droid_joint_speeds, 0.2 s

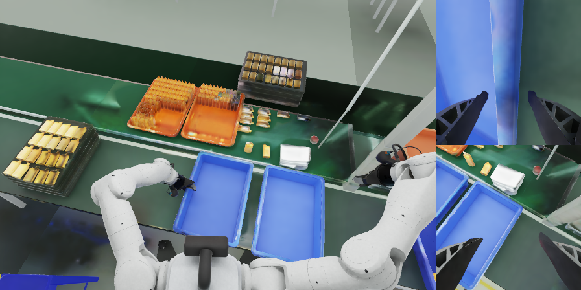R joints 86 -44 -108 -52 70 31 87, 364 -576 456, 40 15 -90, 34 -94 0, 82. L joints 159 64 -113 -84 28 -30 15, 462 106 56, 7 -51 -86, 18 85 -49, 59. Camera -94 -21 1285, 57 0 -82, 3 -100 3

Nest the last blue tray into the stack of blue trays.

[0.00, 0.00, 0.00, 0.00, 0.00, 0.00, 0.00, 0.01, -0.02, -0.01, 0.00, -0.01, 0.01, 0.00, 0.00, 0.27]
